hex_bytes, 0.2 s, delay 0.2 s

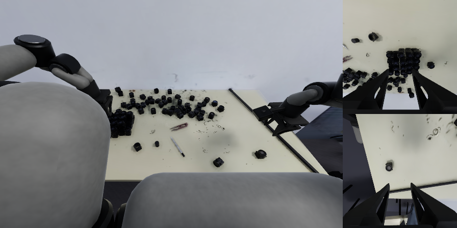R 384 373 281, -1 100 0, -7 0 100, 48. L -271 340 333, 0 100 0, -100 0 0, 54. Base. Camera 510, 0 72 69, 100 0 0

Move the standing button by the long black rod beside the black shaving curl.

80B7AD8668138097FD741800800800800800800647800800800
